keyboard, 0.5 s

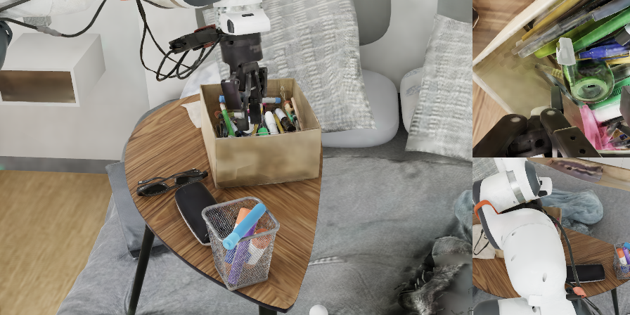R 20 716 1314, 10 95 -28, 47 21 86, 48. Camera 820, 0 52 86, 100 1 0

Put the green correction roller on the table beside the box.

> d3 f31 s9
